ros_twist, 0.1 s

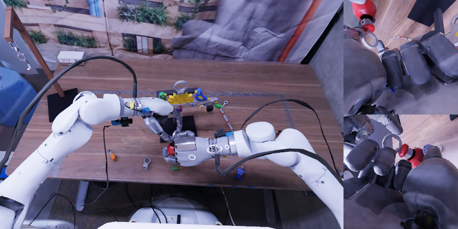R 379 26 201, 66 48 -57, 40 -87 -27, 36, tips -51 -142 240, -49 -189 241, -19 -135 143, 4 -133 146, 21 -137 140. L 398 24 246, -30 -28 -91, 88 -45 -15, 27, tips -80 148 216, -81 187 217, -35 141 113, -14 141 110, 7 145 107. Camera 30 10 881, 58 4 -81, 6 -100 0

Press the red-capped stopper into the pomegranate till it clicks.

right_twist: {linear: {x: 0.000, y: 0.000, z: 0.000}, angular: {x: 0.00, y: 0.00, z: 0.00}}
right_gripper: {position: 0.000}
right_thumb: {thumb_x: 0.000, thumb_y: 0.000, thumb_z: 0.000}
right_index: {index_x: 0.000, index_y: 0.000, index_z: 0.000}
right_middle: {middle_x: 0.000, middle_y: 0.000, middle_z: 0.000}
right_ring: {ring_x: 0.000, ring_y: 0.000, ring_z: 0.000}
right_little: {little_x: 0.000, little_y: 0.000, little_z: 0.000}
left_twist: {linear: {x: -0.005, y: 0.002, z: -0.009}, angular: {x: 0.00, y: 0.00, z: 0.00}}
left_gripper: {position: 0.000}
left_thumb: {thumb_x: 0.000, thumb_y: 0.000, thumb_z: 0.000}
left_index: {index_x: 0.000, index_y: 0.000, index_z: 0.000}
left_middle: {middle_x: 0.000, middle_y: 0.000, middle_z: 0.000}
left_ring: {ring_x: 0.000, ring_y: 0.000, ring_z: 0.000}
left_little: {little_x: 0.000, little_y: 0.000, little_z: 0.000}
